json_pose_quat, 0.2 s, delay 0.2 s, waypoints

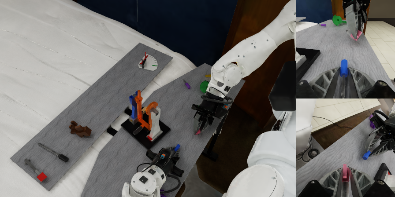R 247 -94 180, -2 72 -70, 61 56 56, 14. L 278 22 162, -1 -91 -41, -100 1 0, 13. Camera 108 450 1038, 36 -52 -78, -82 -57 0
{"right": {"position": [0.247, -0.094, 0.180], "rotation": [0.135, -0.294, -0.873, -0.365], "gripper": 0.014}, "left": {"position": [0.278, 0.022, 0.162], "rotation": [0.386, 0.590, -0.597, 0.383], "gripper": 0.013}}

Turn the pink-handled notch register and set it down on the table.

{"right": {"position": [0.253, -0.102, 0.180], "rotation": [0.221, -0.496, -0.773, -0.327], "gripper": 0.000}, "left": {"position": [0.278, 0.022, 0.161], "rotation": [0.385, 0.589, -0.597, 0.384], "gripper": 0.000}}
